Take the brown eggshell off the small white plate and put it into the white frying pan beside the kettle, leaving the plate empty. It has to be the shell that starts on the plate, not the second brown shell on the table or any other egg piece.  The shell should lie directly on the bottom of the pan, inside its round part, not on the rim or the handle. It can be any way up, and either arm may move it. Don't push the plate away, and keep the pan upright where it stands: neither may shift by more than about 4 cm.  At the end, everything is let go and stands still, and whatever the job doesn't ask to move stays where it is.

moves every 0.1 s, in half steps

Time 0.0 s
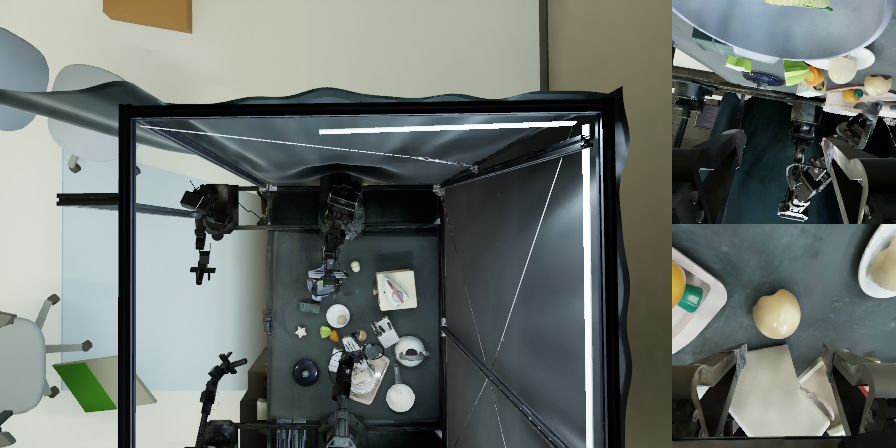C587 R518989154539582541455479586064 L479970200489540409598517495063

R494494500502514508500
R488488502506528514500
R478474508510548524500
R468462516514560532500
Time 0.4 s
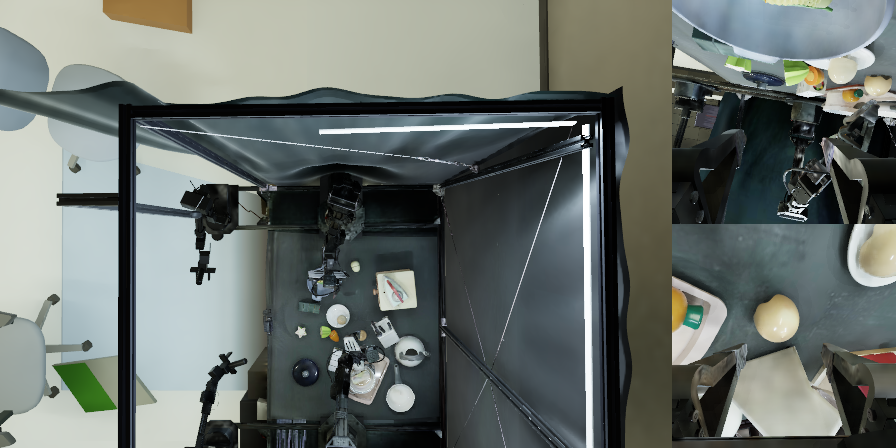C587 R516988153539585535476473593064 L479970200489540409598517495063

R460460520516570538500
R454462522518576542500
R450468526518578542500
R446476528518578542500
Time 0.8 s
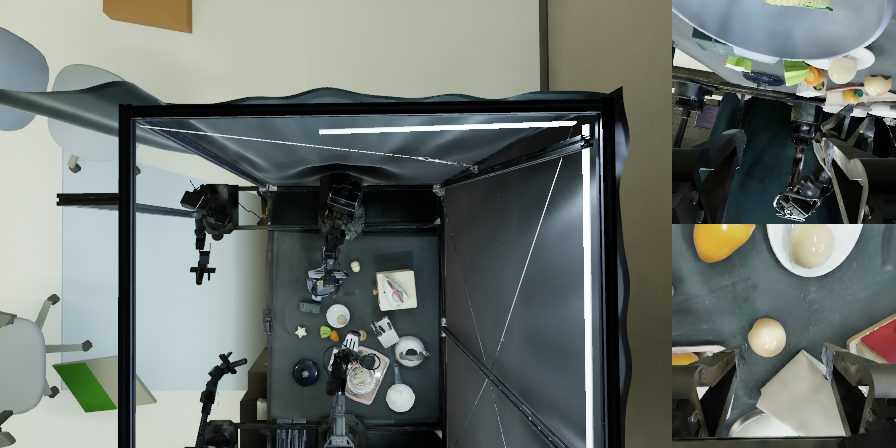C587 R509984156532591526530465588064 L479970200489540409598517495063

R446484530518578542500
R446490530516576544500
R450494530516572542500
R454496530516570538500
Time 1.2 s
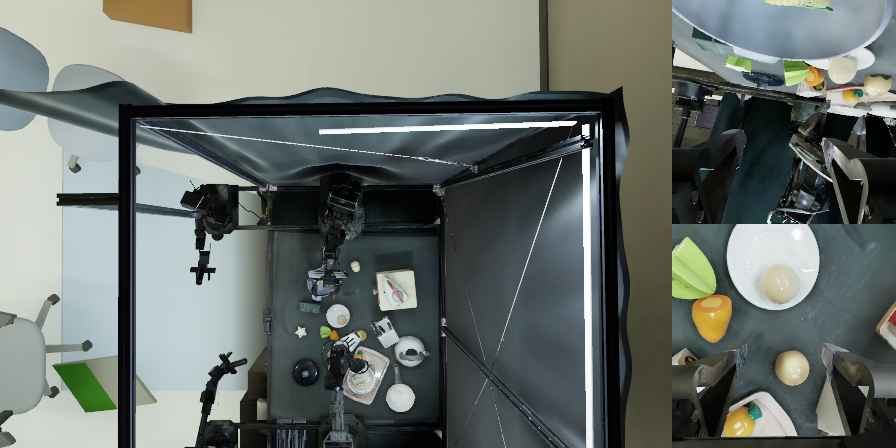C587 R501984159519596522576471558064 L479970200489540409598517495063

R462496526514554530500
R466494524512542524500
R478492518508522514500
R490490514506508506500
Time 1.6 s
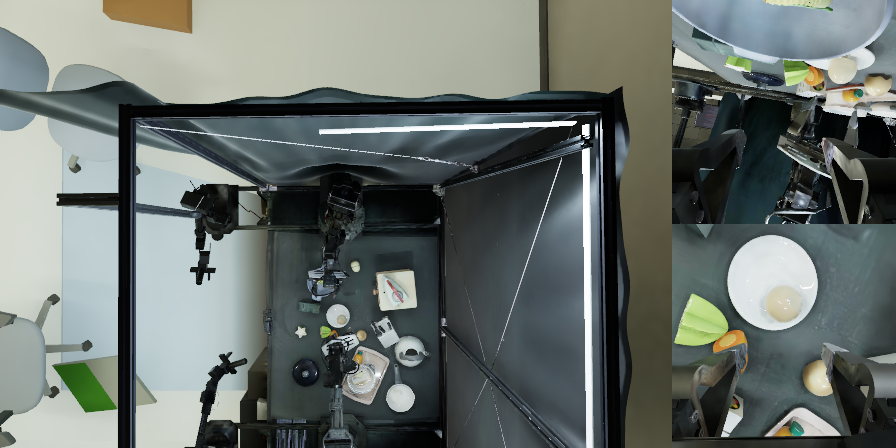C587 R497985161513597522590479538064 L479970200489540409598517495063

R494490512
R496488512
R496490510
R496488510
R496490510
R496488512
R496490510
R496488510
R496488510
R496488510
R496488510
R494506524
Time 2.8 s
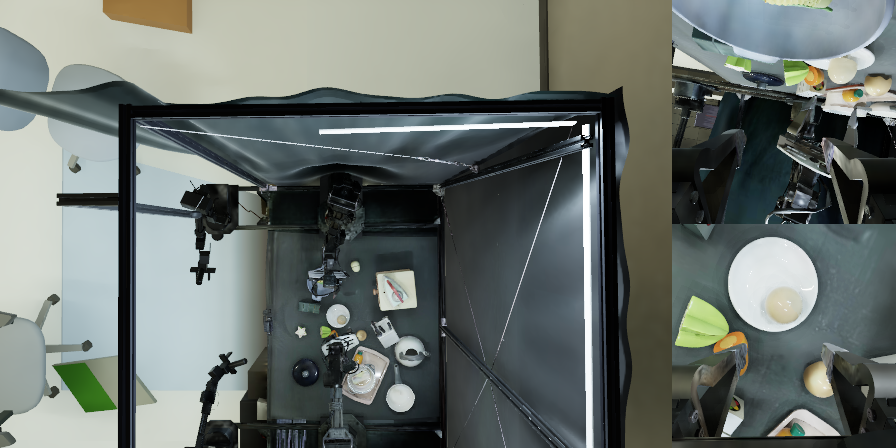C587 R496985162513597522591479537064 L479970199489540409598517495063

R492520536
R492532536
R496518526
R496512524
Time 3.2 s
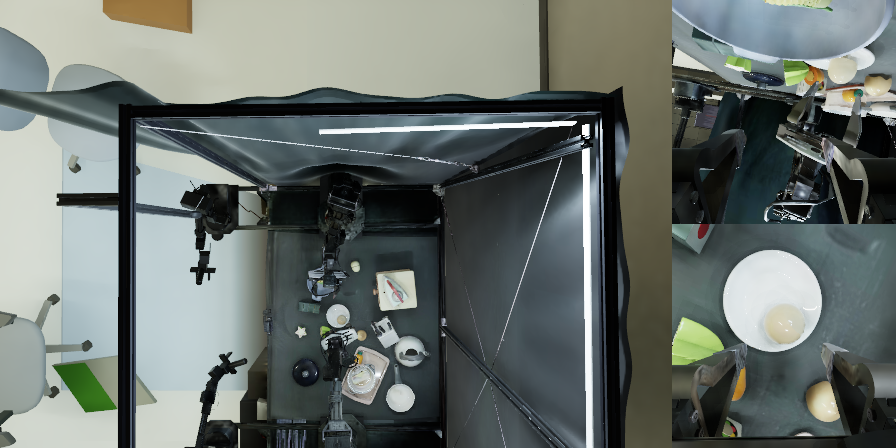C587 R496991166512597523591480537064 L479970200489540409598517495063

R496512522
R496510522
R494510518
R496506518
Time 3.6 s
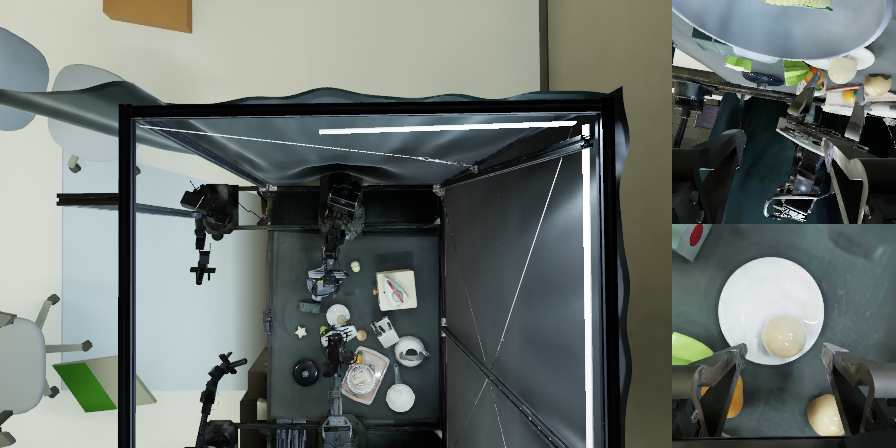C587 R495994168512597523591480537064 L479970200489540409598517495063

R496506516
R496504518
R496504518
R496500514
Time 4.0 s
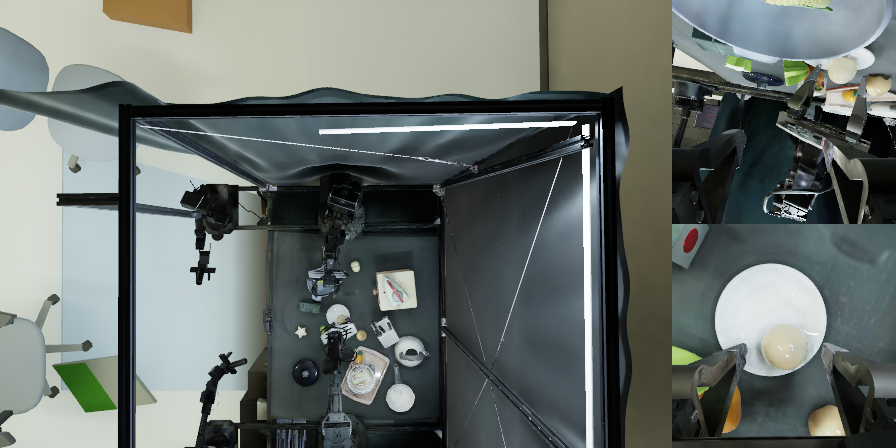C587 R495996170512597523591480537064 L479971200489540409598517495063

R498494510
R498492508
R498492508
R498490508
R498492506
R498492506
R498492506
R498492506
R498490506
R498492506
R498492504
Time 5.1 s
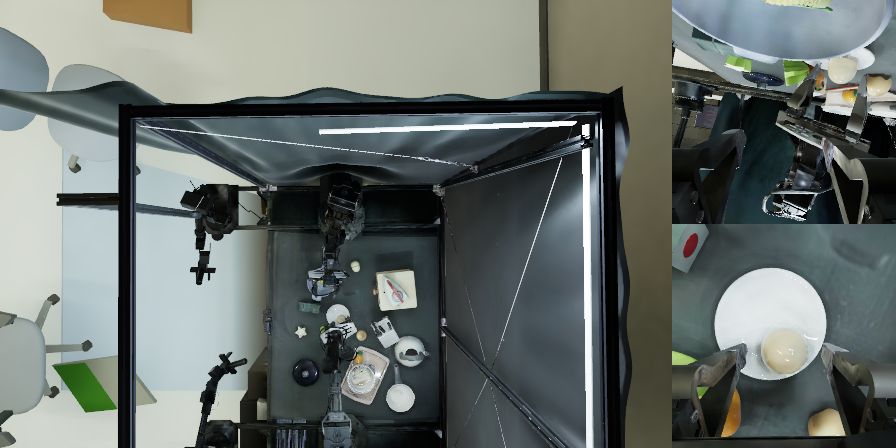C587 R495996171512596523591479537064 L479971200489540409598517495063

R498494504
R500494502
R500496502
R500496502
R498496502
R498496502
R500496502
R500496502
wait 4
R500496500500500500494
R500496502500500500494
R500496502500500500488
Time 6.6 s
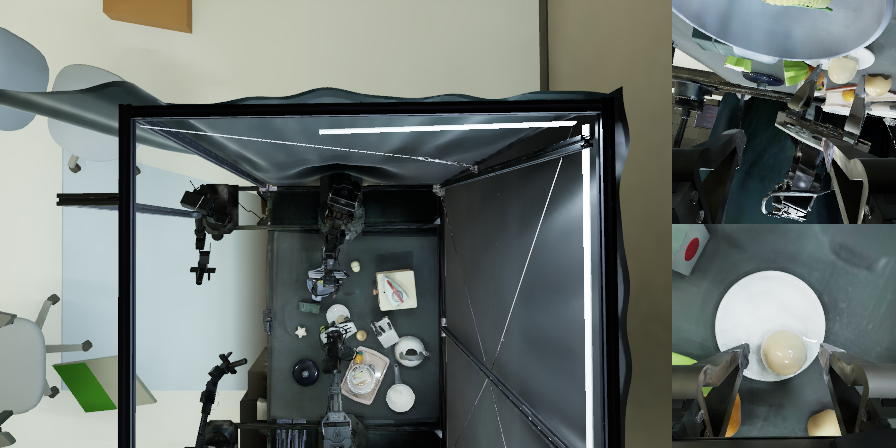C587 R495996171512596523591479537057 L479971200489540409598517495063

R500496500500500500488
R500498500500500500488
R500498500500500500488
R500498500500500500488
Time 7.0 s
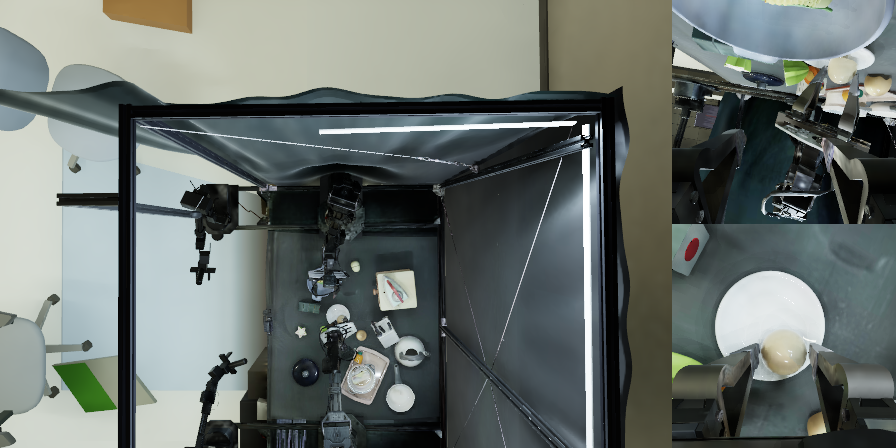C587 R495996171513596523591479537040 L479971200489540409598517495063

R500498500500500500488
R500498502502500502488
R500498502502500502488
R500498500500500500494
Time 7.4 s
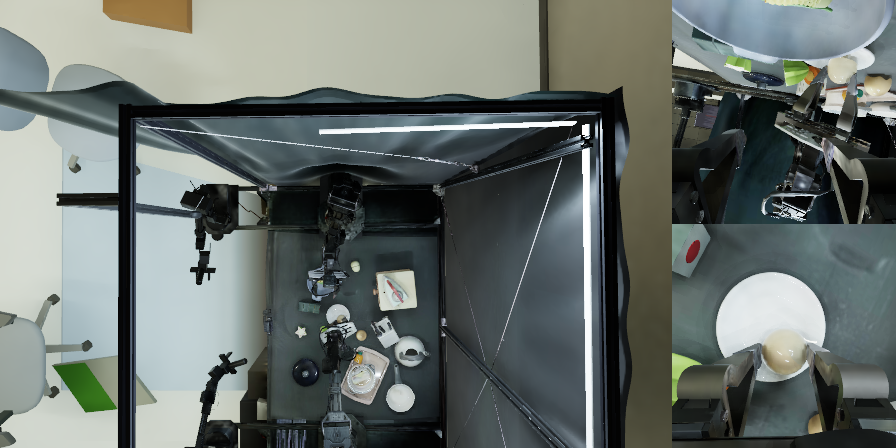C587 R495996171512596524591480537037 L480971200489540409598517495063

R500498498500500500494
R502498500500500500494
R500498500500500500504
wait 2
R500482494
R498466488
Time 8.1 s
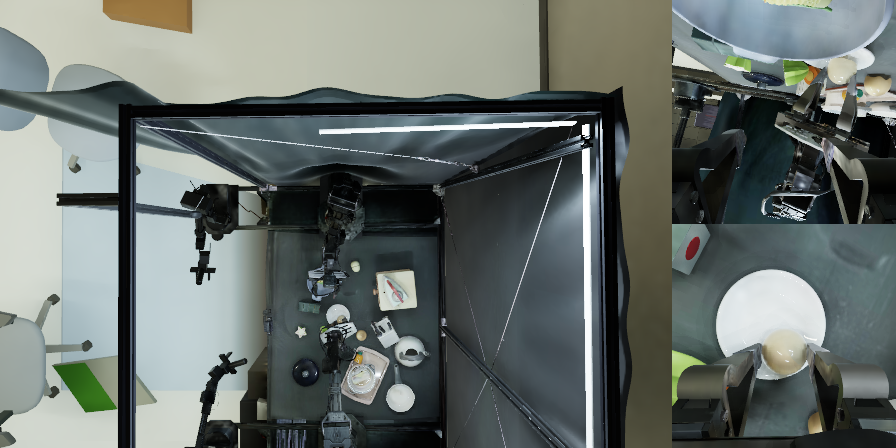C587 R495995171512597523591480537037 L480970199489540409598517496063

R496434476
R494414464
R502400442
R512394428
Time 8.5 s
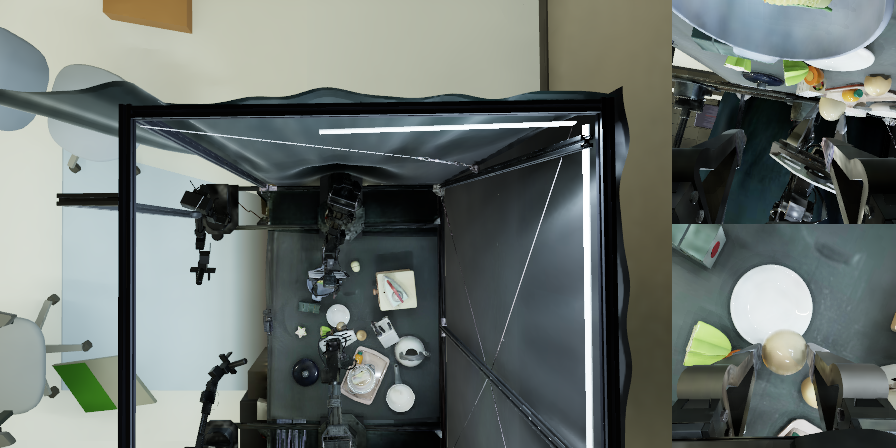C587 R494979165512596524591479536037 L480970199489540409598517496063

R536412408
R558432396
R584464388
R594488386498502502500
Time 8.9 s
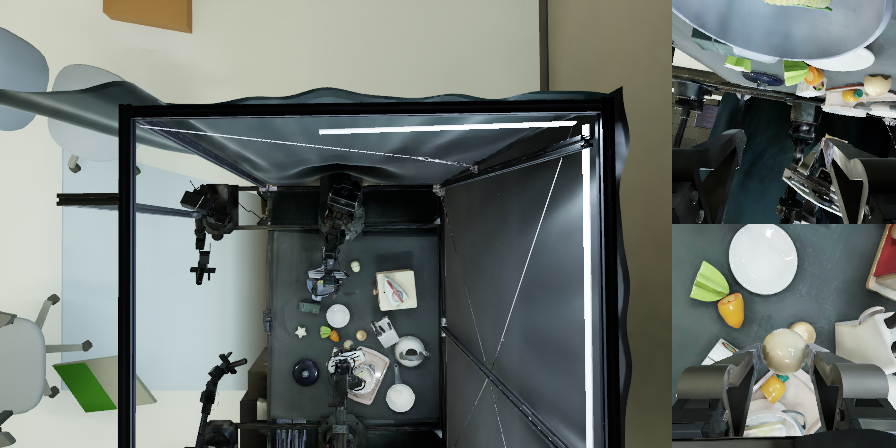C587 R504967148512596525590479537037 L480970199489540409598517496063

R598504388498502506500
R596510390498502508500
R596512390496504508500
R594514390496504508500
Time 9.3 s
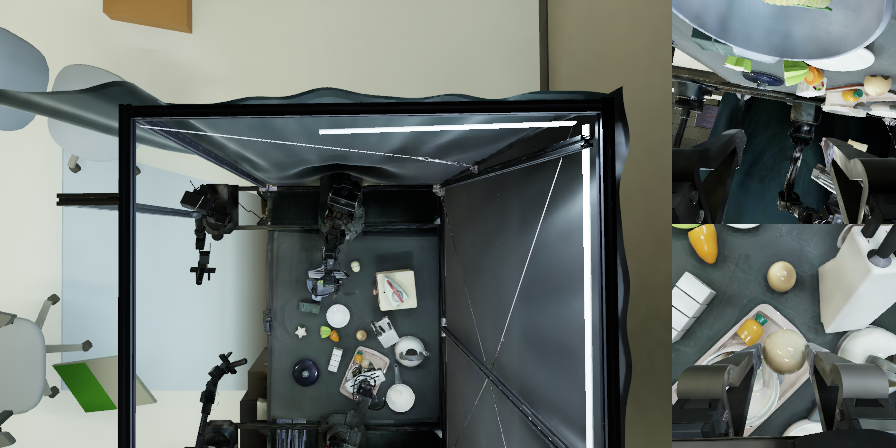C587 R521966130509596525591482538037 L480970199489540409598517496063

R590514390496502508500
R590514388496504508500
R590520388498504510500
R588528390498504510500
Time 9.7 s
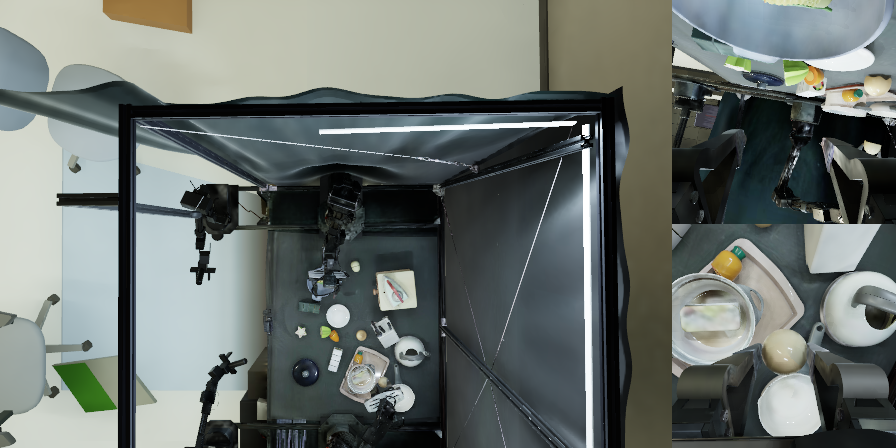C587 R538966111506597525591484538037 L480970199489540409598517496063

R580540398498504512500
R570550408498504510500
R554562422496504510500
R544568434496504510500
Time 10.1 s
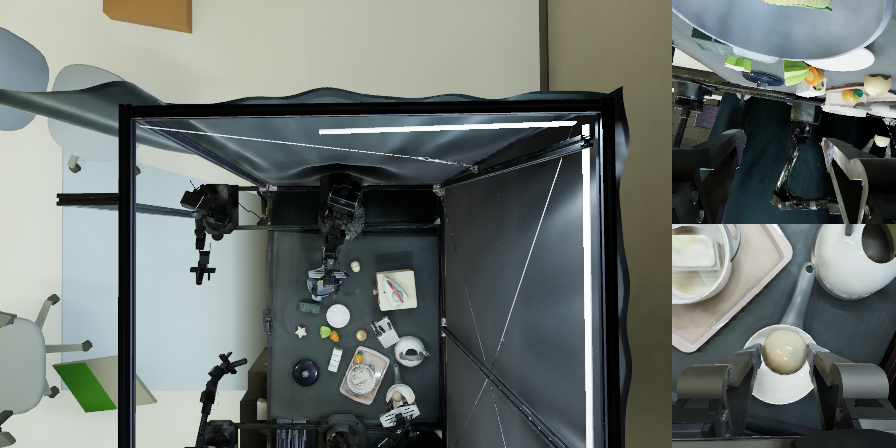C587 R551972096504597524592487537037 L480970199489540409598517496063

R530566450498502510500
R522562460498502508500
R512554470498502508500
R506544476498502506500
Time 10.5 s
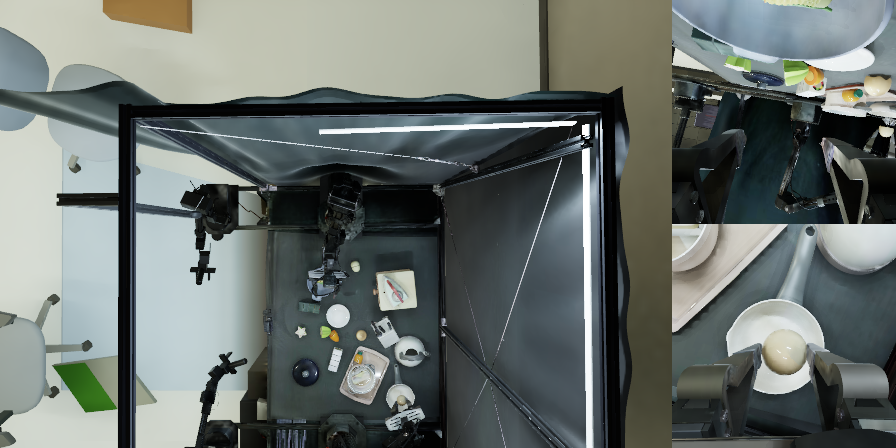C587 R556979090502597524592489537037 L480970199489540409598517496063

R498532484498502506500
R496524488
R494520492
R494520492
R492518492
R494518492
R492518492
R492518494
R494518494
R494518494
R492518492500500506500
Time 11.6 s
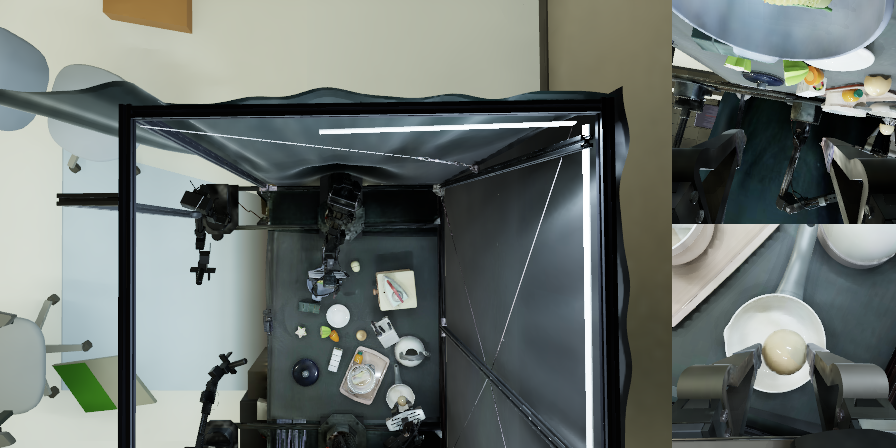C587 R556980090502597524592489537037 L480971199489540409598517496063

R494518494
R494518492
R492518492498502506500
R494516492498502506500
R492540492
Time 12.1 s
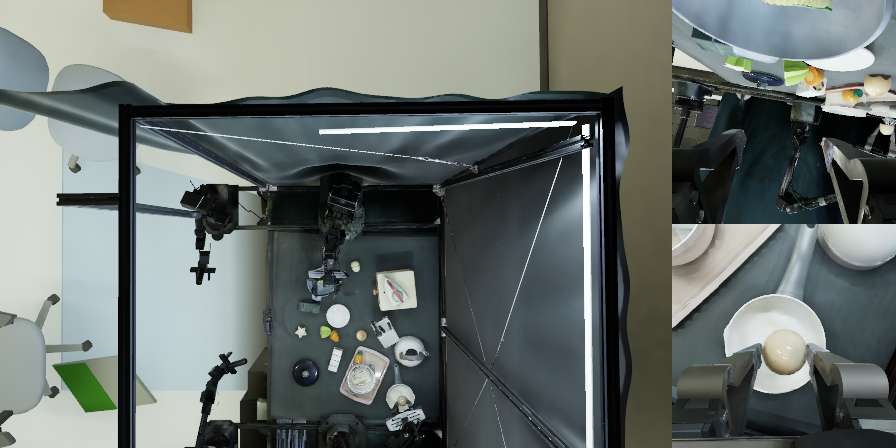C587 R556981090502597525592489537037 L480971199489540409598517496063

R492558492
R492566492
R490550492
R490542492
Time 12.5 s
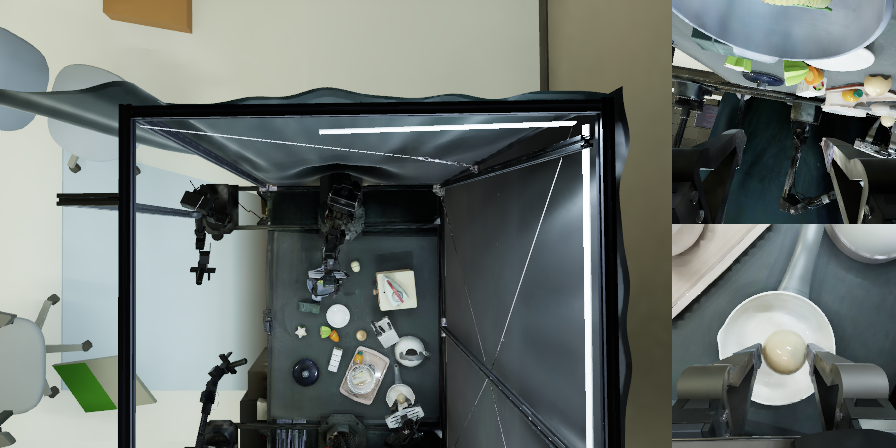C587 R556987090502597525592489537037 L480971199489540409598517496063

R490542492
R490542492
R488538492
R488536492
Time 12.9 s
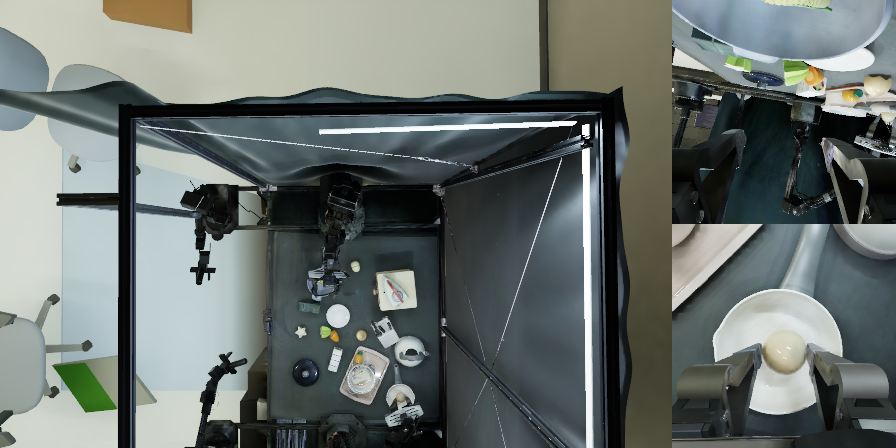C587 R556991089502597525592489537037 L480971199489540409598517496063

R488534492
R488534492
R488534490
R488528492
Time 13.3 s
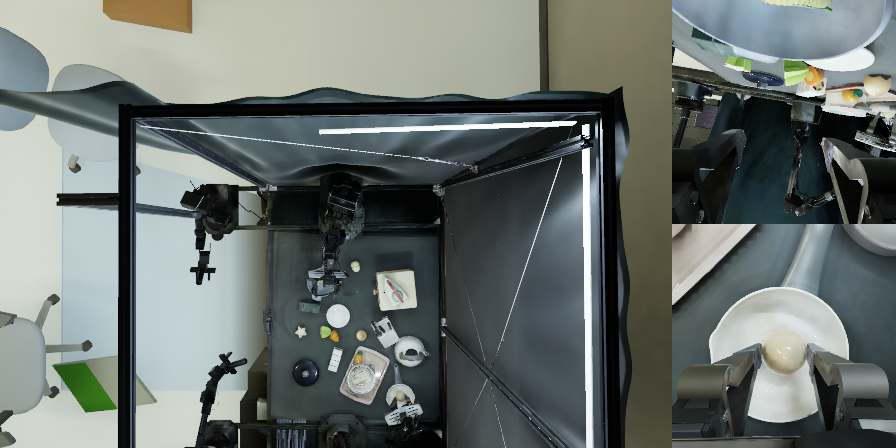C587 R556994089502597525592489537037 L480971199489540409598517496063

R488524492
R488520492
R488518492
R488518492
R488518492
R488518492
R488516492
R488516492
R488516492
R488516492
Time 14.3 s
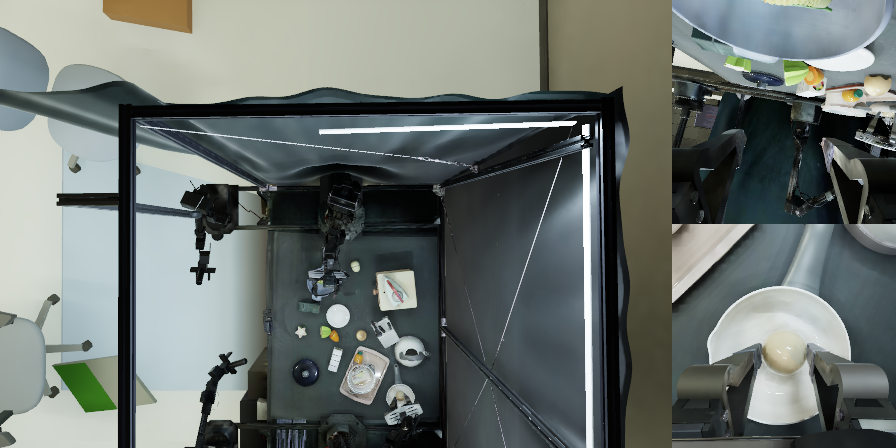C587 R556995089501597525592489537037 L480971199489540409598517496063

R488516492
R490512492
R496508494
R496506496
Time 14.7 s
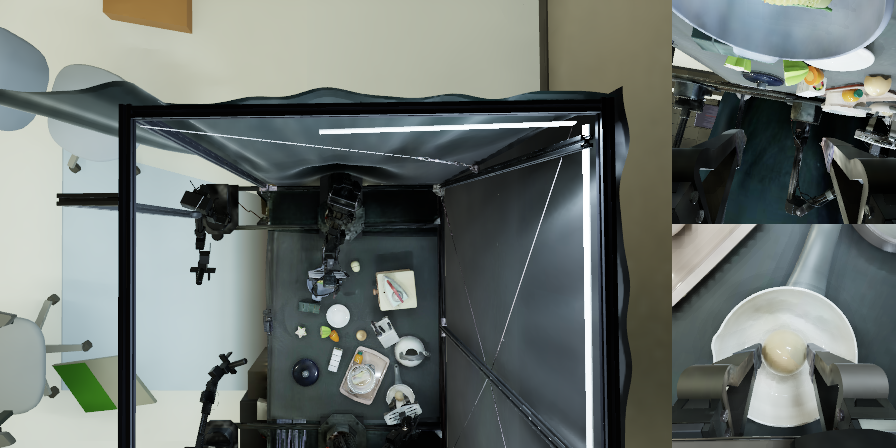C587 R555996089500597525593490536037 L480971199489540409598517496063

R496506496
R496506496
R496506496
R496506496
R496506496
R496506496
R496506496
R498506496
R496506496
R498504496
R496506496
R498504496
R498506496
R496506496498498500518
R496506496498498500518
R500502500500500500511
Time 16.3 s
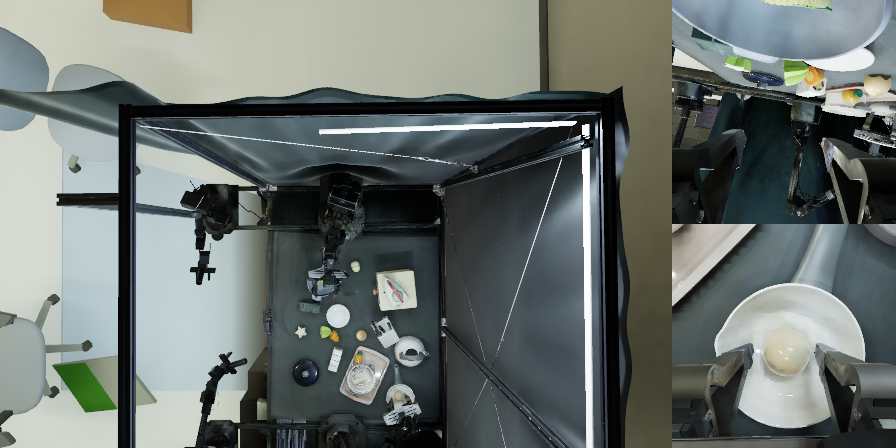C587 R554997088499597524593491537053 L480971199489540409598517496063

hold
hold
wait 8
R502478496
R502460490
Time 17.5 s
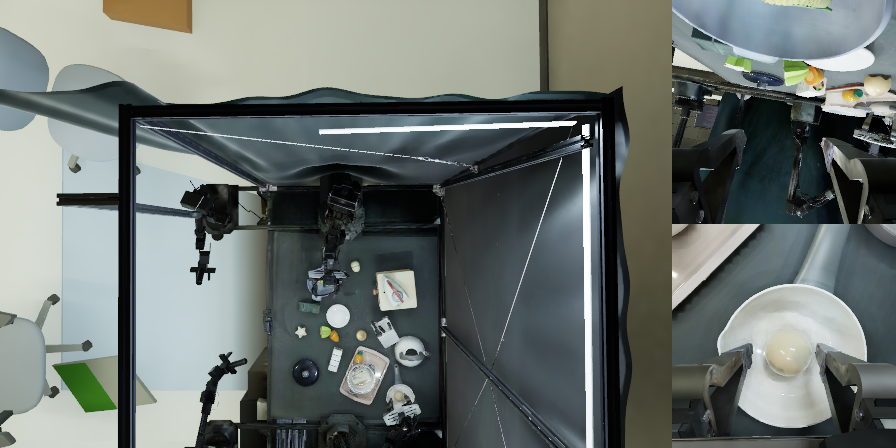C587 R554996088499597524592492537053 L480971199489540409598517496063

R502430484
R506410480
R506392474
R506382472
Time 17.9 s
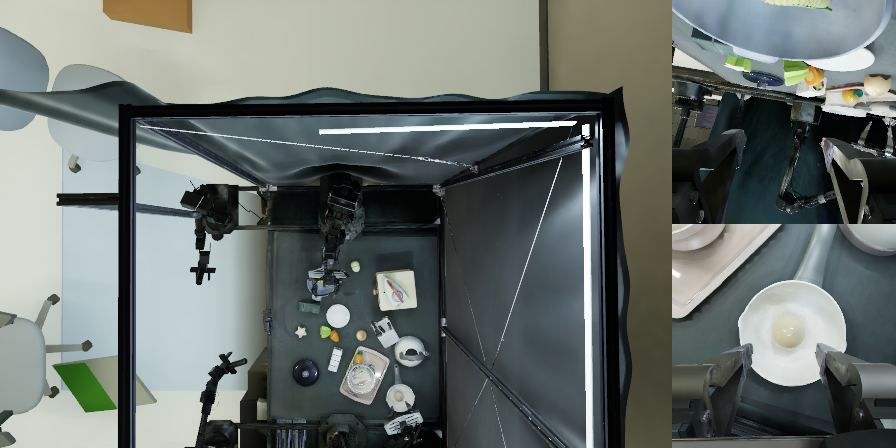C587 R554981084499597524592492537053 L480971199489540409598517496063

R506418480
R506458490
R504488498
R508492500
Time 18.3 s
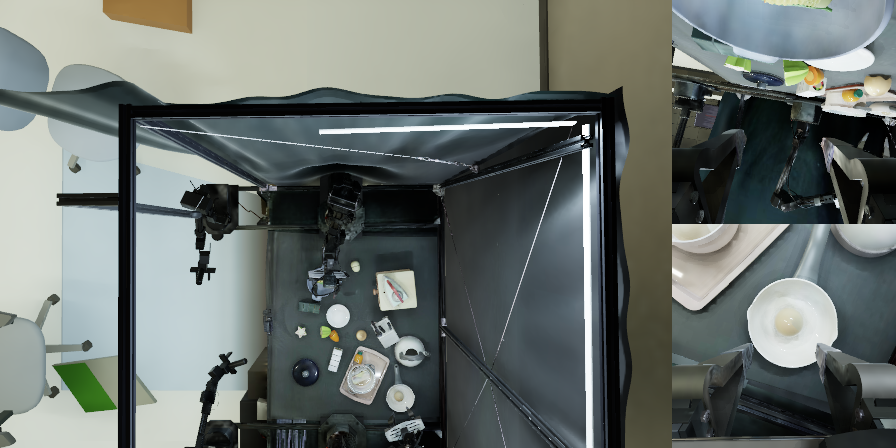C587 R553974082498597524592492537053 L480971199489540409598517496063

R508492500
R508492502
R506494502
R508492500
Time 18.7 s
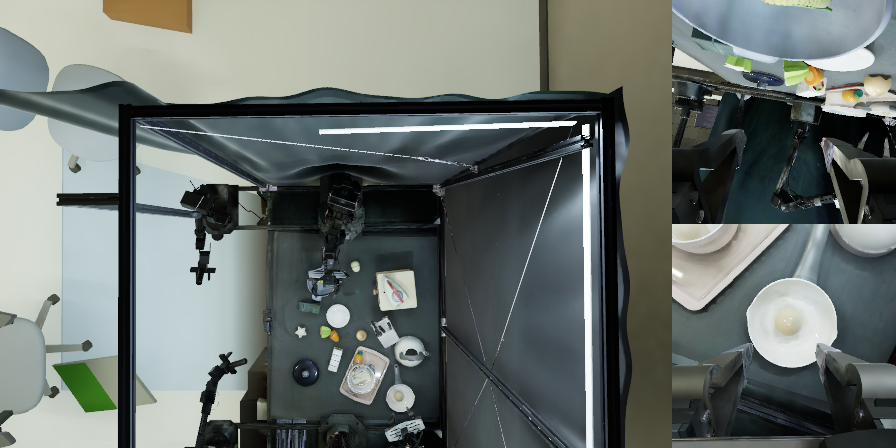C587 R554974082498597524592492537053 L480971199489540409598517496063

R508494500
R508494500
R506494502
R508494500
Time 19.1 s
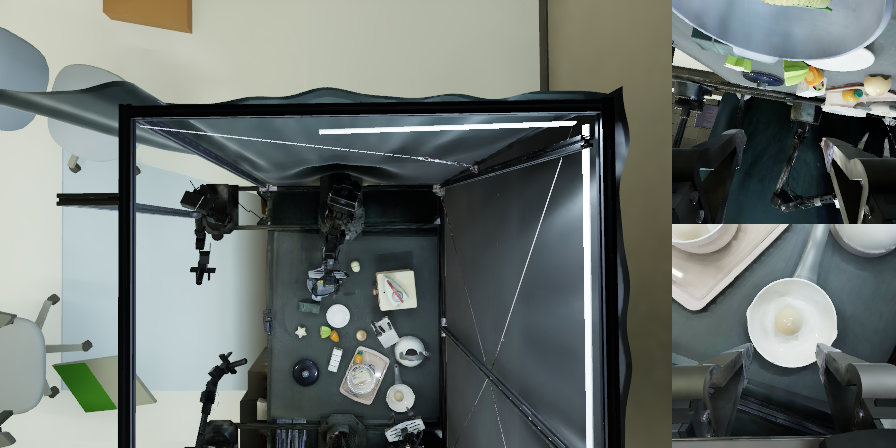C587 R554974082498597524592492537053 L480971199489540409598517496063

R508494500
R506494502
R508494500
R506492502
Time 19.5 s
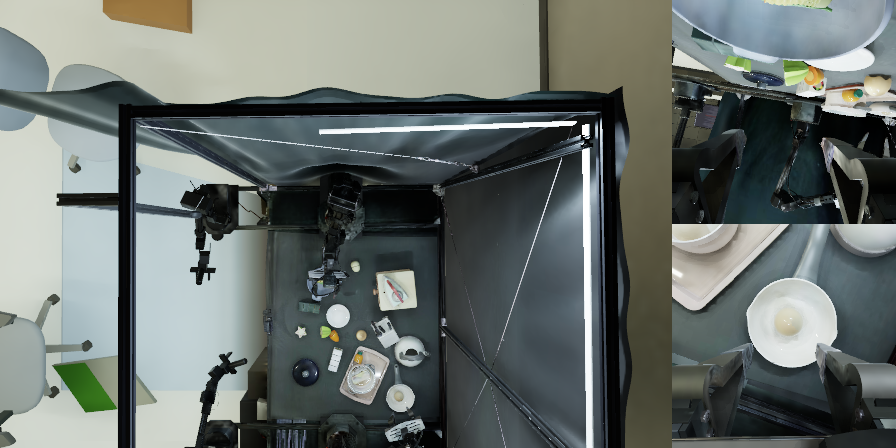C587 R554974082498597524592492537053 L480971199489540409598517496063

R506494500
R508494500
R508494500
R506494502
R508494500
R508494500
R508494500
R508494500
R506494502
done
